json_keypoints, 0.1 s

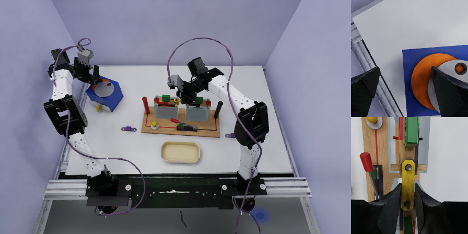R 386 -31 160, 11 63 -77, 99 -7 9, 20. L 542 438 159, 70 -36 -61, -47 -88 -1, 85. Camera -167 9 942, 50 -1 -86, 0 -100 0
{"right": {"points": [372.6, -107.2, 251.9, 366.7, -30.1, 158.1, 406.0, -32.7, 161.8]}, "left": {"points": [458.3, 481.1, 232.3, 518.1, 391.5, 157.8, 566.9, 484.1, 159.2]}}

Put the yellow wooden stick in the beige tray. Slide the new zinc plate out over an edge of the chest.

{"right": {"points": [372.3, -107.5, 273.2, 370.3, -30.6, 179.8, 401.6, -32.7, 182.7]}, "left": {"points": [458.3, 480.1, 231.3, 516.6, 389.2, 156.8, 566.1, 483.1, 156.6]}}
